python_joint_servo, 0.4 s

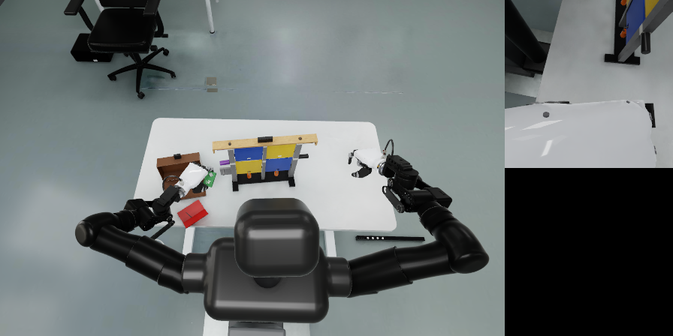R joints 160 -61 -88 102 -47 8 4, 400 -324 278, -3 50 -87, 98 18 7, 38, tips -54 108 197, -55 181 186, -64 128 153, -84 130 144, -104 131 134. L joints -73 66 26 -110 97 34 14, 401 229 159, 18 -59 -79, 84 -32 43, 59, tips 39 112 194, 41 193 191, 56 130 159, 76 134 150, 96 137 141. Camera -93 30 1190, 47 2 -88, 3 -100 -1
right.servo_j([2.795, -1.073, -1.544, 1.788, -0.815, 0.131, 0.072])
right.gripper.move(0.038)
right.move_thumb(-0.054, 0.108, 0.197)
right.move_index(-0.055, 0.181, 0.186)
right.move_middle(-0.064, 0.128, 0.153)
right.move_ring(-0.084, 0.130, 0.144)
right.move_little(-0.104, 0.131, 0.134)
left.servo_j([-1.269, 1.160, 0.447, -1.911, 1.701, 0.600, 0.244])
left.gripper.move(0.059)
left.move_thumb(0.039, 0.112, 0.194)
left.move_index(0.041, 0.193, 0.191)
left.move_middle(0.056, 0.130, 0.159)
left.move_ring(0.076, 0.134, 0.150)
left.move_little(0.096, 0.137, 0.141)

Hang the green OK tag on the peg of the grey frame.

right.gripper.move(0.042)
right.move_thumb(-0.054, 0.109, 0.197)
left.servo_j([-1.203, 1.134, 0.393, -1.906, 1.778, 0.603, 0.283])
left.gripper.move(0.015)
